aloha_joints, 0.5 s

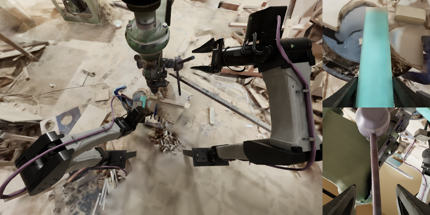R joints 6 93 112 -66 -54 103, 348 -139 417, 32 84 -43, -85 6 -52, 51. L joints -46 86 33 -5 -23 -33, 268 123 53, 62 -8 -78, -12 -99 1, 43. Camera 48 -5 731, 34 -2 -94, -3 -100 1
[-0.811, 1.504, 0.584, -0.090, -0.403, -0.580, 0.49, 0.097, 1.624, 1.958, -1.160, -0.949, 1.806, 0.57]

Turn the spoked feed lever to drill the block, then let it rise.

[-0.898, 1.599, 0.661, -0.117, -0.465, -0.672, 0.00, 0.199, 1.583, 1.896, -0.996, -0.866, 1.933, 0.55]
